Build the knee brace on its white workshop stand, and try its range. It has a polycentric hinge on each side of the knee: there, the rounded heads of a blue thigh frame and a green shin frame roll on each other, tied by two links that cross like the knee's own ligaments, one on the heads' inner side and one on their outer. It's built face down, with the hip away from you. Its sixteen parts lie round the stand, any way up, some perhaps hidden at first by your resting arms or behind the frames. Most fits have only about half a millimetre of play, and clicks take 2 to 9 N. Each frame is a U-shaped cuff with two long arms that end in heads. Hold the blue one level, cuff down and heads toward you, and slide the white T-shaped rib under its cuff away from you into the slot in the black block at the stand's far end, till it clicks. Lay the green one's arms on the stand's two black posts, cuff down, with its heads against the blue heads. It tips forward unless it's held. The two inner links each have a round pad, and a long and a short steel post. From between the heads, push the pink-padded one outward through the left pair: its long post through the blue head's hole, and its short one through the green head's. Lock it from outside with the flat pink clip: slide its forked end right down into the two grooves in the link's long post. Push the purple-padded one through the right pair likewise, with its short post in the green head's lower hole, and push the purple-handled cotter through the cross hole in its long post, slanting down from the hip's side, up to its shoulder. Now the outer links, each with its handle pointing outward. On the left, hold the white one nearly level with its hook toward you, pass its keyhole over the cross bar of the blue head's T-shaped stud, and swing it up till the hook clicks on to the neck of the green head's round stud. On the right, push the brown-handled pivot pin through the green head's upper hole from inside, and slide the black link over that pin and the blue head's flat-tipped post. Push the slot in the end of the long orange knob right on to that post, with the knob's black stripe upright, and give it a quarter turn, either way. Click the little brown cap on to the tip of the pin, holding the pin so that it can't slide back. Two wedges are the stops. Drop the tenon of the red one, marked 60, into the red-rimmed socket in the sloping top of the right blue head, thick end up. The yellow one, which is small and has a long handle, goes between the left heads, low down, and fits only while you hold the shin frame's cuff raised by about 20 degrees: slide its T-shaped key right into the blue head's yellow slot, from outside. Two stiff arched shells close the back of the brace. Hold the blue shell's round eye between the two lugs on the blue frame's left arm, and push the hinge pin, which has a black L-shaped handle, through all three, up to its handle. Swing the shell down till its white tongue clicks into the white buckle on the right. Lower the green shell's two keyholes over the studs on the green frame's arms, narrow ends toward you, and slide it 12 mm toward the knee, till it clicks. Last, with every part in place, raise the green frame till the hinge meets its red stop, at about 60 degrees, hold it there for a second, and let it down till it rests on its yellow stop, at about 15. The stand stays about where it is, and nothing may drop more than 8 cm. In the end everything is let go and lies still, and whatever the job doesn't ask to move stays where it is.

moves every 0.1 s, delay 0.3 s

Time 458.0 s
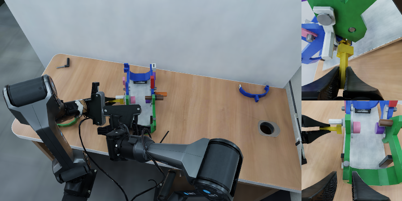C556 R478676343499574567600499503022 L463691378568549554501573432010

L503504497
L502502498
L501501499
hold
hold
